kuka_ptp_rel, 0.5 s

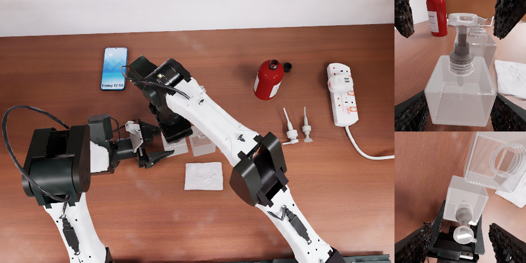R joints 43 145 144 -87 -1 108, 358 88 109, 2 4 -100, -90 -42 -4, 65. L joints 3 124 43 32 75 48, 350 108 37, 22 -96 -19, -97 -23 1, 61. Camera 12 24 899, 39 0 -92, -3 -100 -1

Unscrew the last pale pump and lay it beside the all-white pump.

R: PTP_REL {A1 0.05, A2 -0.20, A3 -1.17, A4 1.09, A5 -0.02, A6 0.20}
R: GRIP(65.1)
L: PTP_REL {A1 -0.03, A2 0.07, A3 0.00, A4 -0.12, A5 0.24, A6 0.03}
L: GRIP(49.7)
